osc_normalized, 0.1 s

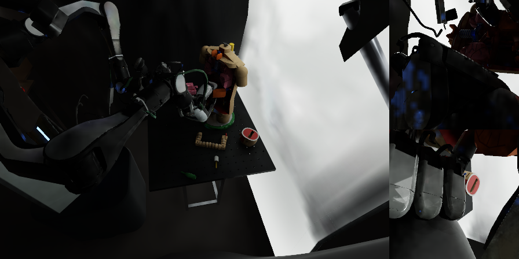R 538 -27 173, 100 9 3, -3 4 100, 39, tips 51 111 75, 54 47 80, 28 80 14, 41 79 -2, 54 79 -14. L 342 71 262, 13 -3 99, 94 -33 -13, 52, tips 37 -114 76, 38 -36 79, 23 -73 15, 37 -72 0, 52 -72 -12. Camera 352 -564 630, 14 64 -76, 97 -23 -2

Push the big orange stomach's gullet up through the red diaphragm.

[-0.001, -0.004, 0.007, 0.007, 0.014, 0.007, 0.52, 0.000, 0.000, 0.000, 0.000, 0.000, 0.000, 0.000, 0.000, 0.000, 0.000, 0.000, 0.000, 0.000, 0.000, 0.000, 0.000, 0.000, 0.000, 0.000, 0.000, 0.000, -0.15, 0.000, 0.000, 0.000, 0.000, 0.000, 0.000, 0.000, 0.000, 0.000, 0.000, 0.000, 0.000, 0.000, 0.000, 0.000]
